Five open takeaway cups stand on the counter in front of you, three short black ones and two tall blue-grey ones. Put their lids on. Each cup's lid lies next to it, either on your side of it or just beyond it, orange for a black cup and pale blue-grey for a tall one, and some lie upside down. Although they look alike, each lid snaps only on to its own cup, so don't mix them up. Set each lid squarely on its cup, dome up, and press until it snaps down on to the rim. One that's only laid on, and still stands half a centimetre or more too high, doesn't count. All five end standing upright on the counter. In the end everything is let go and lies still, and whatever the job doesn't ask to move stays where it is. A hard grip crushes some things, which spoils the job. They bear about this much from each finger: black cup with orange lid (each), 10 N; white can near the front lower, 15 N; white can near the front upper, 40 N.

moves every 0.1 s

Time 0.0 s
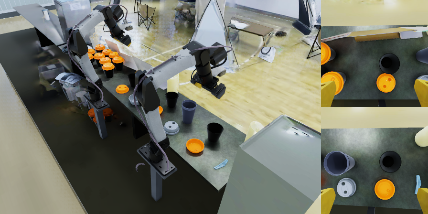C538 R553641461531590531566502425094 L442640597537588530564500423094

R496510495
R493520489499500501500
R486534480498499501500
R481539474
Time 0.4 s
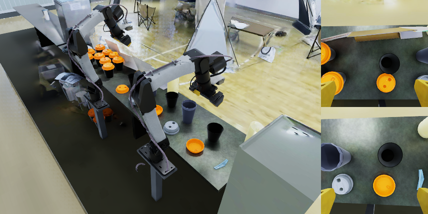C538 R551651457528592527565503424094 L442640597537588530564500423094

R475549469499498500500
R473554467499497500500
R473558467498496501500
R474560468498495501500
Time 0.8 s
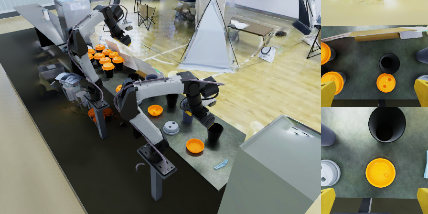C538 R541672444525594524563502423094 L442640597537588530564500423094

R475560469499494500500
R475560470499493500500
R481554478499492499500
R487549486499492498500
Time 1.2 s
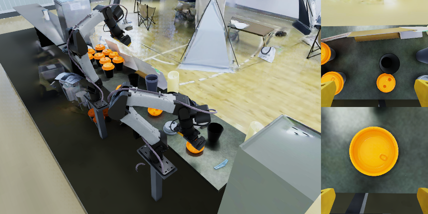C538 R533694433522595521564502423094 L442640597537588530564500423094

R495537496500493498500
R499527502501494498500
R503513504502496498500
R501505504502498499500
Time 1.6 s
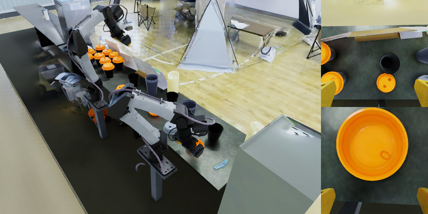C538 R532703432522595521567501426094 L442640597537588530564500423094

R501500504
R502499503
R502499503
R502499503
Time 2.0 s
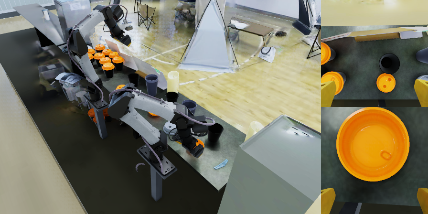C538 R532703432522595522567502426094 L442640597537588530564500423094

R502499503
R501499502
hold
hold
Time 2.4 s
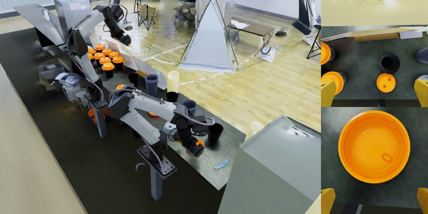C538 R532703433523595523567502426094 L442640597537588530564500423094

hold
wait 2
R504506505500499501500
R507512510
R505517511
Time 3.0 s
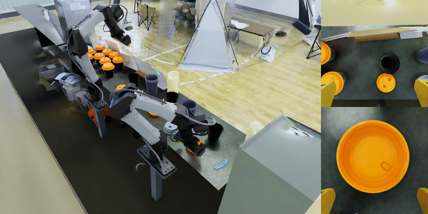C538 R535704435525594524570500428094 L442640597537588530564500423094

R502520508500502504500
R504513505499503503500
R507506505499503502500
R512501508498503501500
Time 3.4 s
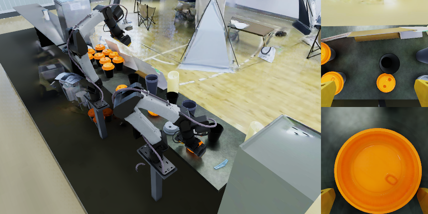C538 R537708438523594526571502429094 L442640597537588530564500423094

R517499510498504501500
R519497511498504501500
R522494510499505499500
R518492506499505498495
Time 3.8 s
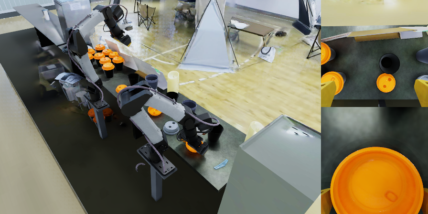C538 R540710442521594525571503429093 L442640597537588530564500423094

R513493502499505499495
R511493500498504499495
R511493500498503498495
R510493500498502498495
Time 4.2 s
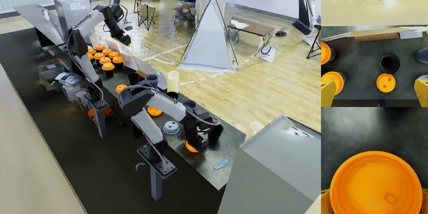C538 R541709442521594525570503428089 L442640597537588530564500423094

R510493499498502498495
R508495499499502498495
R502499498499502500508
R497503497
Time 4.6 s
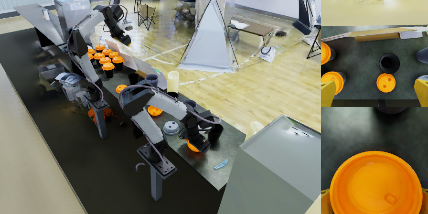C538 R542708442523594523568501427088 L442640597537588530564500423094

R497503498
R497503498
R497503498
R497503498
R497503498
R497503498
R497503499
R497503499
R497503499
R496503499
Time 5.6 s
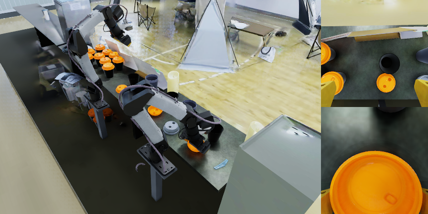C538 R542709442523595523568501427088 L442640597537588530564500423094

R497501500
hold
hold
hold
